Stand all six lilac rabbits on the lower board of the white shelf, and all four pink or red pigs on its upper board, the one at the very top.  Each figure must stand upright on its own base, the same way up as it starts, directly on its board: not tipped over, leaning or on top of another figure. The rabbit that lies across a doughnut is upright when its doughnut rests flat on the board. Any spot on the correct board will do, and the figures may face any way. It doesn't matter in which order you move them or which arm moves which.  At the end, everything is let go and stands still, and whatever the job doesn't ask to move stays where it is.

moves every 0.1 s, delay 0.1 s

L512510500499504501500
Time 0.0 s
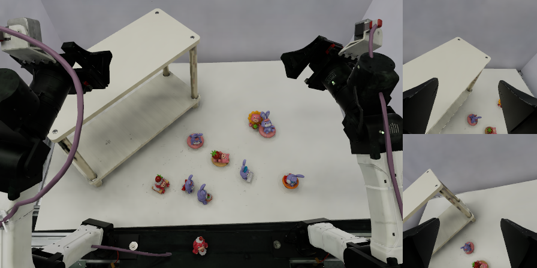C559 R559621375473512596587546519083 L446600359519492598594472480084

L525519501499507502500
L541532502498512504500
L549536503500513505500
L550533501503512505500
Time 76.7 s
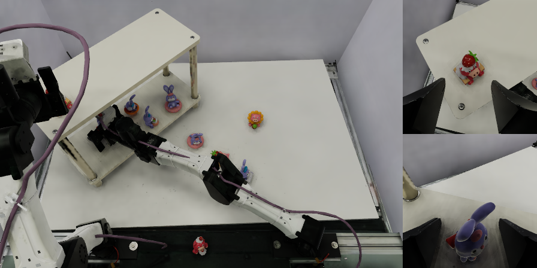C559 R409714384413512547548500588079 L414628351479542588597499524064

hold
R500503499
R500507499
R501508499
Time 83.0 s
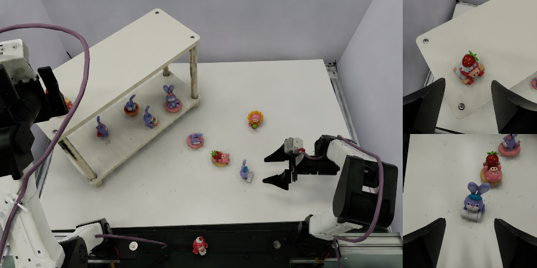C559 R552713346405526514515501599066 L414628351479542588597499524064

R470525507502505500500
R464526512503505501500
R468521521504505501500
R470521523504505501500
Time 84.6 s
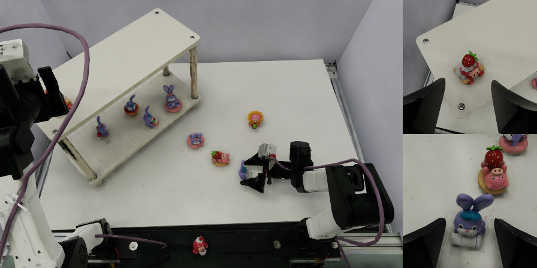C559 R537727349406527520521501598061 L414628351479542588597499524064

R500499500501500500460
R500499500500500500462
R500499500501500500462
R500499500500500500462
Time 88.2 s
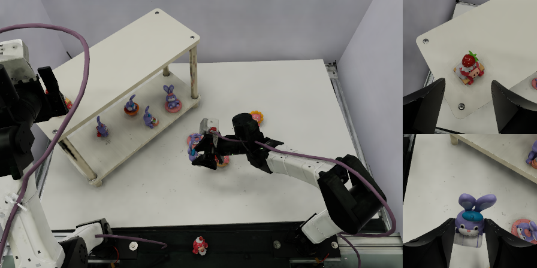C559 R489702351405532505506503600038 L414628351479542588597499524064

R423483509503517505490
R423486507503519505490
R423487506503519506490
R423489506503521506490
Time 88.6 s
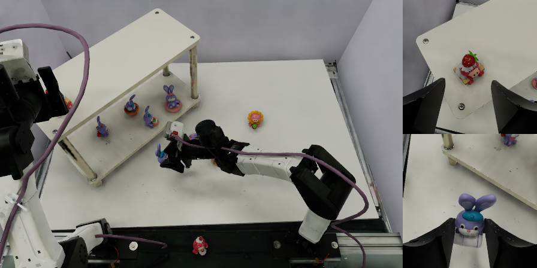C559 R465702349406532512513501599038 L414628351479542588597499524064

R424490506503521507490
R427494513503523508490
R429497518504523508490
R436497526503520507490
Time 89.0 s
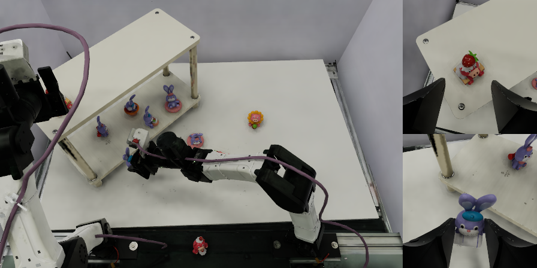C559 R441705347408531523524499597038 L414628351479542588597499524064

R442495531503516507490
R455495528502512506490
R464498523501509505490
R477504515500508503490
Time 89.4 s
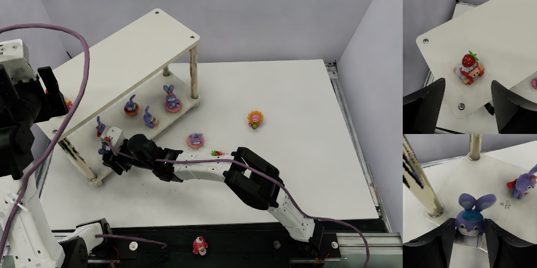C559 R425706353408526530530498595038 L414628351479542588597499524064

R485506510499507502490
R492505507499507502490
R495500505500506503490
R496495504501506504490
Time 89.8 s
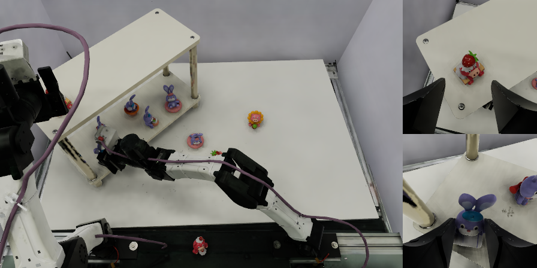C559 R421711356409528530531498595038 L414628351479542588597499524064

R496495504501506504490
R496495504501506504490
R496495504501506504490
R497495504501506504490
R497495504501506504490
R497495504501506504490
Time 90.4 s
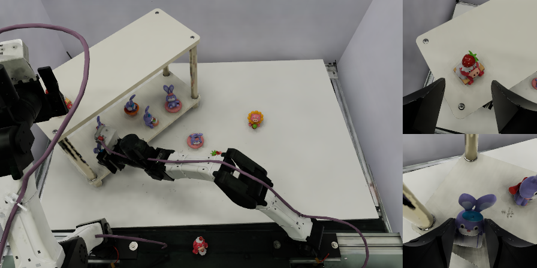C559 R420711356409527532532498595038 L414628351479542588597499524064

R498495503501504503490
R499495501500503502490
R499496499
R498496497
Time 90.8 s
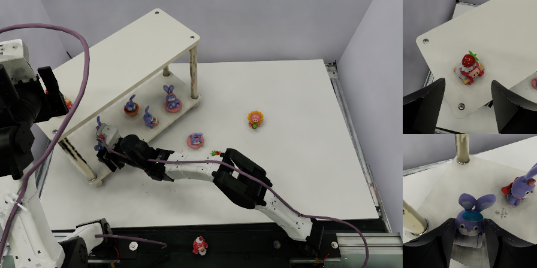C559 R420711358410525537537499593038 L414628351479542588597499524064

R498496497
R498496498
R499496499
R499496500
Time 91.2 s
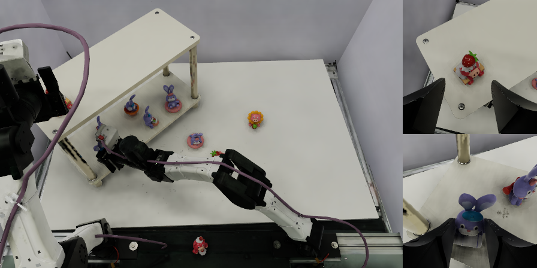C559 R420711358411525537538499593038 L414628352479542588597499524064

R500496500
R500496500
R500497500
R499497500
R499497500
R500497500
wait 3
R500499499500499500533
R500500499500499500533
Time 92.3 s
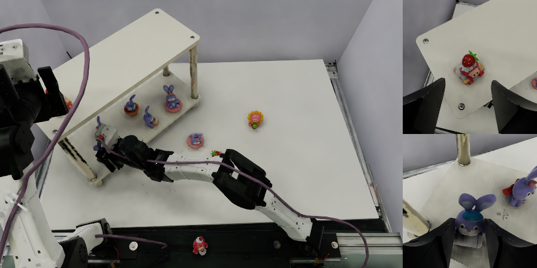C559 R420710358410525537538499593038 L414628352479542588597499524064

R500499500500500500532
hold
hold
hold
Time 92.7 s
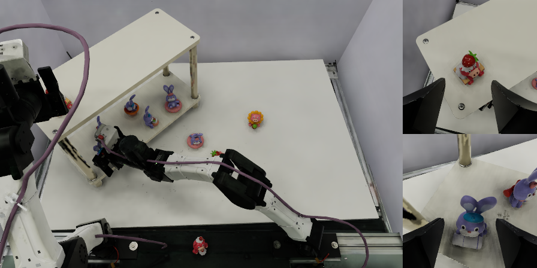C559 R420710358410524536537499593070 L414628352479542588597499524064

R510495496
R519488493
R536477486
R548462481
R552452485503505504500
R551451490505510507500
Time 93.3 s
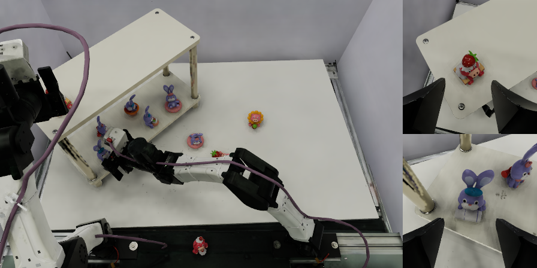C559 R430708353411529536537499593070 L414628352479542588597499524064

R557468505506518507500
R564489516505524505500
R571505527504527504512
R575508535504529504512
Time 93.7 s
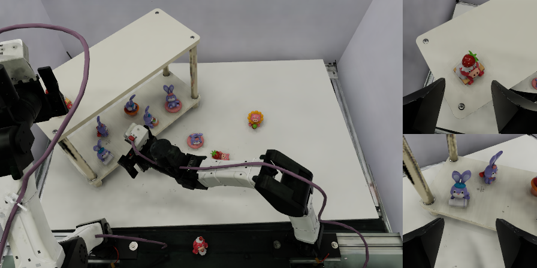C559 R446696352415520548548497587072 L414628352479542588597499524064

R577505540504529506509
R580501547505530507500
R582500546505530507500
R581501542505529507500
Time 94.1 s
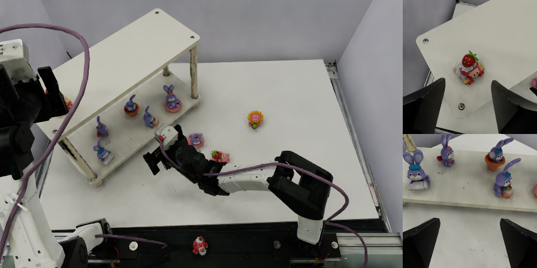C559 R467700361428517567568496574082 L414628352479542588597499524064

R582503537505528506500
R583504535505528506500
R585505532504527505500
R586505529504527504500
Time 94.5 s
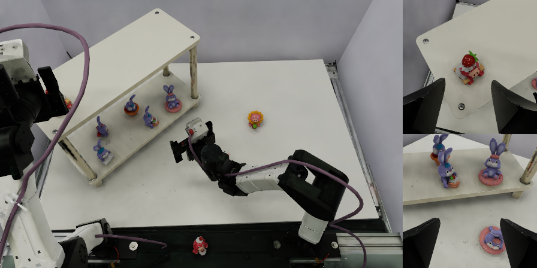C559 R489702372446511583584496555082 L414628352479542588597499524064

R586506524503526504500
R587508520503525503500
R587512516501524502500
R587515514500524501500
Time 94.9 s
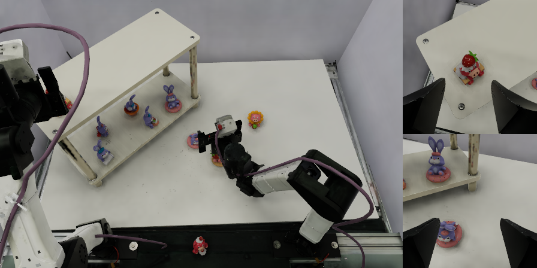C559 R513703380466506594594498534082 L414628352479542588597499524064

R583517512499524501500
R580519511499523501500
R569522511498522501500
R561524511497520501500
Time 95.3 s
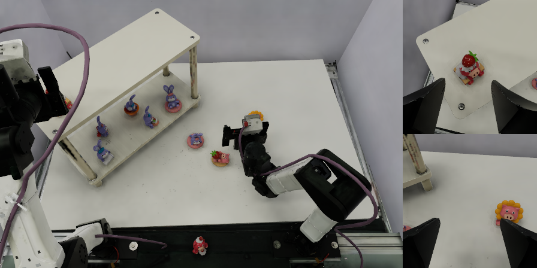C559 R536706386488506599599499512082 L414628352479542588597499524064

R546527512496517500500
R537531511494514499500
R525526506495510499500
R517517503497507499500
